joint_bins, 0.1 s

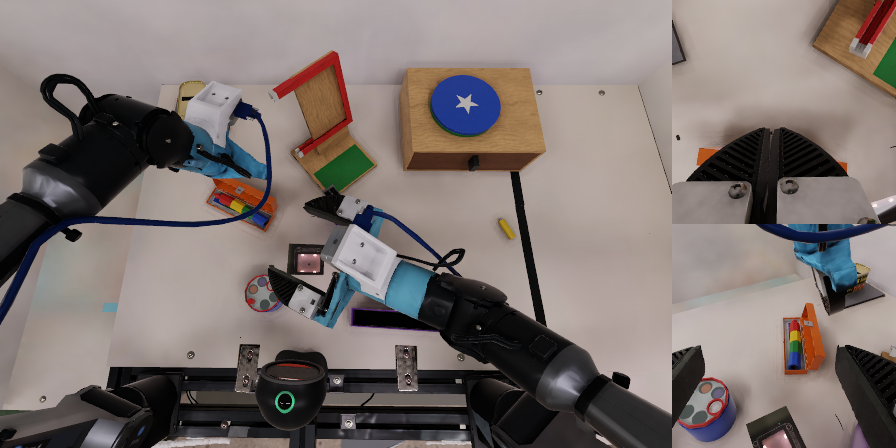R joints 39 80 -30 -47 -32 33, 241 34 160, 41 85 -34, 90 -43 0, 92. L joints -21 101 -75 0 49 0, 392 146 90, 33 -12 -94, -33 -95 0, 0. Camera 142 -26 585, 28 1 -96, 0 -100 -1

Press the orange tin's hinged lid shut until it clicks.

128 128 128 128 128 128 253 128 128 128 128 128 128 0
